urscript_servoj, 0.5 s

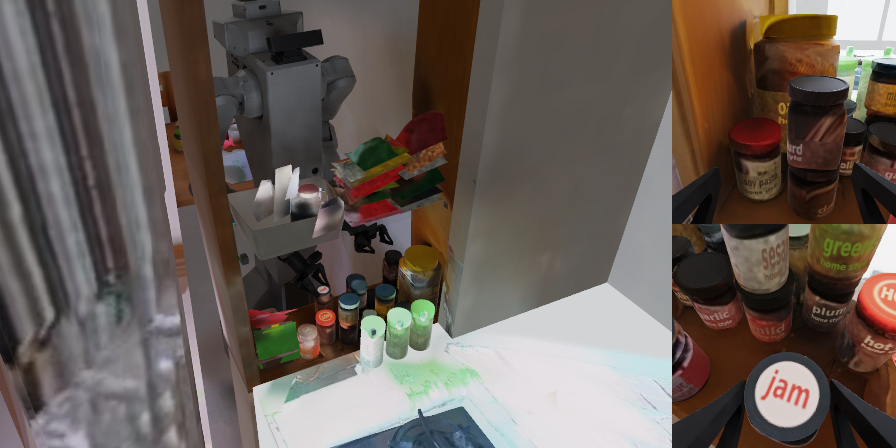R joints 28 -6 14 114 8 -28 12, 412 -61 100, 76 36 -55, 43 -90 -1, 53. L joints -43 9 -10 -111 0 -22 -23, 341 213 134, 99 16 -1, 16 -99 0, 84. Camera 1735 -724 1374, -73 39 -56, 48 88 0
servoj([0.4875, -0.1065, 0.2472, 1.9954, 0.1347, -0.4949, 0.2047]) # right
rq_move(103) # right
servoj([-0.7461, 0.1566, -0.1807, -1.9376, 0.0013, -0.3803, -0.4090]) # left
rq_move(16) # left

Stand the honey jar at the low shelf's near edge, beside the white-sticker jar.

servoj([0.4873, -0.1063, 0.2471, 1.9929, 0.1347, -0.4902, 0.2046]) # right
rq_move(49) # right
servoj([-0.7331, 0.1560, -0.1672, -2.1180, 0.0691, -0.0479, -0.3960]) # left
rq_move(14) # left
